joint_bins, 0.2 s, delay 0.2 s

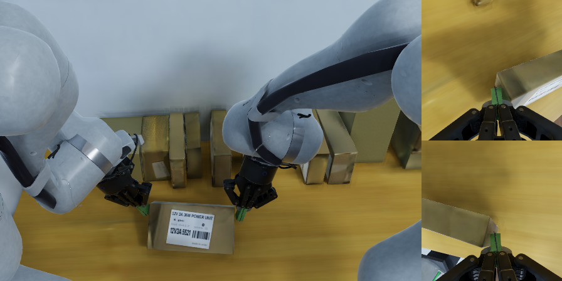R joints -5 0 35 -150 34 146 1, 350 -54 98, -13 28 -95, -1 -96 -28, 0. L joints -20 -3 7 -157 -61 151 60, 387 167 89, 8 -46 -89, -32 -85 41, 0. Camera -330 53 892, 77 -4 -64, -6 -100 0

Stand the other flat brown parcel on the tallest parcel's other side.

132 122 132 125 132 135 140 0 129 126 133 127 106 126 169 0
